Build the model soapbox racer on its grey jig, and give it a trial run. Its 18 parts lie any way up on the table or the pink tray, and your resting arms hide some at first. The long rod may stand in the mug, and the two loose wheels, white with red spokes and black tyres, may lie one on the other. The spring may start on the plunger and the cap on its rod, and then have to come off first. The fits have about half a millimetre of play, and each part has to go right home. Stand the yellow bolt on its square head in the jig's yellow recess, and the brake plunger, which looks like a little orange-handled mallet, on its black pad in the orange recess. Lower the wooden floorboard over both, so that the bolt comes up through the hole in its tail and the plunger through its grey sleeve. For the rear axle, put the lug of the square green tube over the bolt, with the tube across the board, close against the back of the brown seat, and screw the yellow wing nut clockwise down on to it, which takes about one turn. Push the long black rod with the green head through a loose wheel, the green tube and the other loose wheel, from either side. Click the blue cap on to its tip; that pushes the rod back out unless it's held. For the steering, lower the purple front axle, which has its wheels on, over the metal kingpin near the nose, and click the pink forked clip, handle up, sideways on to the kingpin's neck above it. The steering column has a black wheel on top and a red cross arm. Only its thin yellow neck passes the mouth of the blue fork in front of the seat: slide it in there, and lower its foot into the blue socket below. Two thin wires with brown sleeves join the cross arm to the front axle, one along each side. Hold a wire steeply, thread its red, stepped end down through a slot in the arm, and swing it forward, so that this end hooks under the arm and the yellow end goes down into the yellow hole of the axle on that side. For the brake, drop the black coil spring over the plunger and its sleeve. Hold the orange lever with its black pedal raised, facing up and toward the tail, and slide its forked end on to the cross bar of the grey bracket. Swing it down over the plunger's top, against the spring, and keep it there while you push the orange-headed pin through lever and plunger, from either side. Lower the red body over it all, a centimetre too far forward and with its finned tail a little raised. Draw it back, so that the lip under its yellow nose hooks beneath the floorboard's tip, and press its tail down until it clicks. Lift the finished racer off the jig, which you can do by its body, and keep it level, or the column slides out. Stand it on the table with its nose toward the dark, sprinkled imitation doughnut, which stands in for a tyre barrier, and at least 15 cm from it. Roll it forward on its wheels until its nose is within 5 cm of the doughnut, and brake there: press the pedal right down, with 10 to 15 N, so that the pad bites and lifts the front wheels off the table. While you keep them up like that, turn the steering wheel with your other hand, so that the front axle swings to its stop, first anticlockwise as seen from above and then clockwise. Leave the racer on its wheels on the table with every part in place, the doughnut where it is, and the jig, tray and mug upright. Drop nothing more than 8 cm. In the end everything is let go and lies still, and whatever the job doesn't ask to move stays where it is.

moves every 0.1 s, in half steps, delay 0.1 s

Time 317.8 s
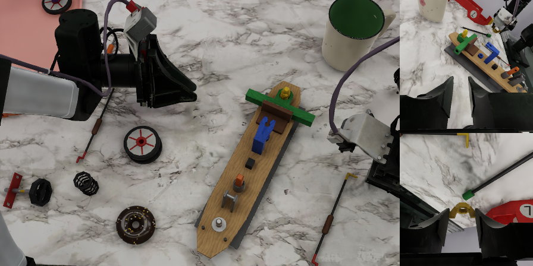C565 R577655297501600502539498592047 L485650338600509502506450413026

R371440608502428503490
R371440608502424503490
R371440605502420503490
R376442598500418503490
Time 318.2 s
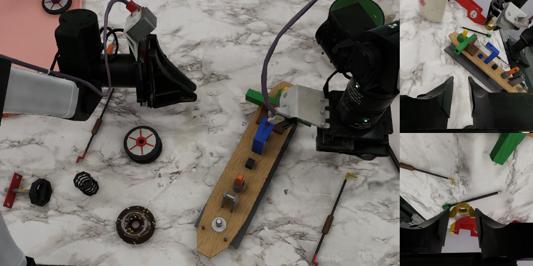C565 R557648317499600503504497600047 L485650338600509502506450413026

R380442593500418503490
R393450578498426501490
R404454565497432502490
R427472540496446501490
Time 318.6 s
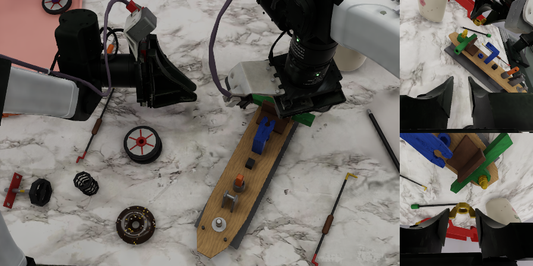C565 R539642335497600505468495595047 L485650338600509502506450413026

R444484525496456501490
R464502502496470501490
R472508496497480502490
R476506495498488504490
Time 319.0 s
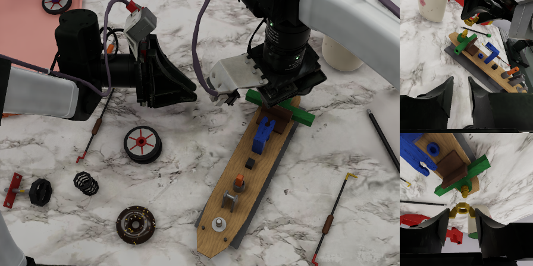C565 R532642341498600502451497587047 L485650338600509502506450413026

R480508493498492504490
R480508493498494504490
R481504492500494503490
R481502492501494504490
